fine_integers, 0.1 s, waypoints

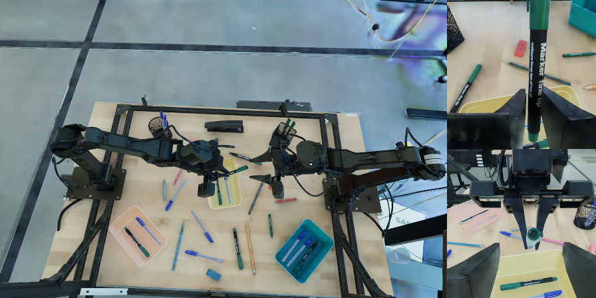R 5 -96 251, 1 94 -33, 100 -1 0, 49. L 7 -4 181, 0 -76 -65, -100 1 -1, 11. Camera -298 -6 1039, 42 1 -91, 5 -100 1
455,-9615,25065,-14609,-14462,-10404,4855,699,-407,18110,16960,-17228,7929,1065

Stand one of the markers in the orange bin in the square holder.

834,-8018,24406,-14504,-14471,-10414,3043,699,-418,18132,17005,-17170,7933,0
